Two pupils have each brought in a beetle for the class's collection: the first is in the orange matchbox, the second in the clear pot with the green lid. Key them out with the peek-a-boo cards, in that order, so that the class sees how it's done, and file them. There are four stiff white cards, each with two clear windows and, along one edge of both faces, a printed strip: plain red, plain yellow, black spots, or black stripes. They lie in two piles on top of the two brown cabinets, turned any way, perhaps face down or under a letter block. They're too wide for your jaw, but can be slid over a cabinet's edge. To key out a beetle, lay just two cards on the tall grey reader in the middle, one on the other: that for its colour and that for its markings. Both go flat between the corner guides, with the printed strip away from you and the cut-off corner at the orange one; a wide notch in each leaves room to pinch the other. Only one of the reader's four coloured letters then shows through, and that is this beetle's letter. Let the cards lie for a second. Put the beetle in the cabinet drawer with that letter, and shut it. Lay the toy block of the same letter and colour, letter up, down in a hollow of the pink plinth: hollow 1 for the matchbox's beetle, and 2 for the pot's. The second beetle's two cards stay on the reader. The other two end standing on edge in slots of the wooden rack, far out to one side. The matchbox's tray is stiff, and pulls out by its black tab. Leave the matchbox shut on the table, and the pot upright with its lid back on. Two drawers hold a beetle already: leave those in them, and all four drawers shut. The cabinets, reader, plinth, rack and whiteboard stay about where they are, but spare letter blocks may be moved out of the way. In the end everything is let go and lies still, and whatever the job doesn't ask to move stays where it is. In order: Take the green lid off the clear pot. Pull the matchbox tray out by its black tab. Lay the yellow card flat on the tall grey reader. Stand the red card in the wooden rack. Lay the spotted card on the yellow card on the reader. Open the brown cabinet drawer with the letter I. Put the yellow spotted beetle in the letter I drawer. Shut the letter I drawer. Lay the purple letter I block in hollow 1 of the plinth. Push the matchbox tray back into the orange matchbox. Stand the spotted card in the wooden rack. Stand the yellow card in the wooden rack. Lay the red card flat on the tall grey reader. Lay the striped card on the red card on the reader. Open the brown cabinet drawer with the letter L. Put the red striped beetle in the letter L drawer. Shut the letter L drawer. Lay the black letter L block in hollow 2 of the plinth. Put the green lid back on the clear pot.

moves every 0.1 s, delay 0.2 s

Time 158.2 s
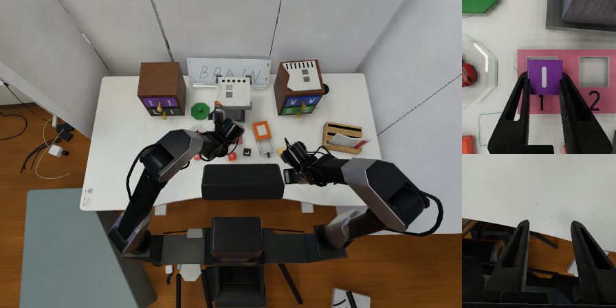C572 R558721302498598519600501508042 L492734353497577564600501503029

L500508504
L500507503
L500504502
hold
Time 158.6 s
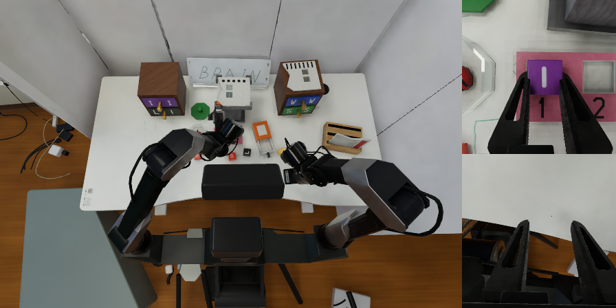C572 R558721302498598519600501508042 L492736354497576565600500504029

hold
hold
hold
hold
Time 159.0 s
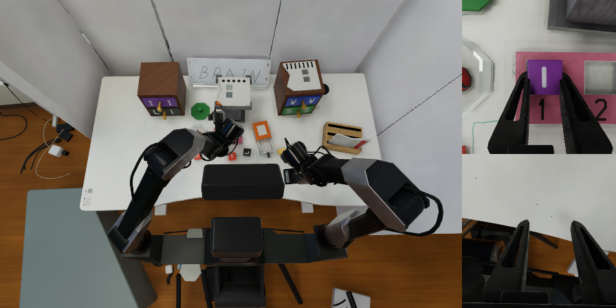C572 R558721302498598519600501508042 L492737354497576564600500504029

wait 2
L500502499
L500505497501500501490
L499507497
L498510497
L499509498
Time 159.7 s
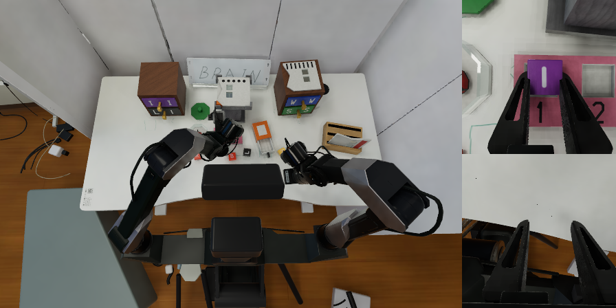C572 R558721302498598519600501508042 L492737354498576565600499505029

L499509497
L499506497
L499504497
L499502498
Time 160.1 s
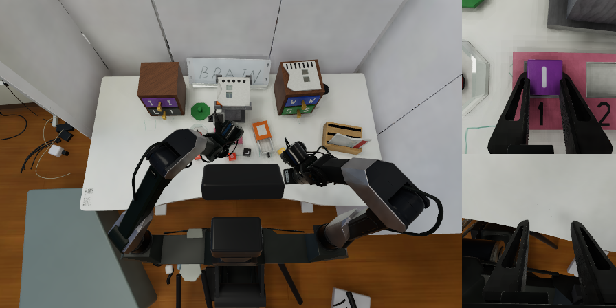C572 R558721302498598519600501508042 L492740354497576565600499505029

L499502498
L499502498
L499502498
L499502499
